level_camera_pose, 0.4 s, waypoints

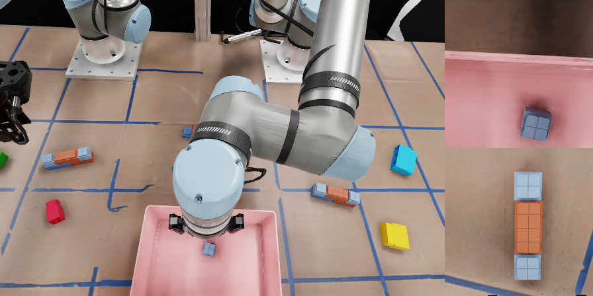R -446 534 336, 0 100 0, 26 0 -97, 50. L 1 555 112, 0 100 2, 100 0 2, 50. Camera 714, 5 87 49, 100 -6 0
R388633334500600500526500403050 L500639278500600502600500502050

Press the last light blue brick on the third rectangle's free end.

R388634334500600500525500403050 L501637269500600500598500481050
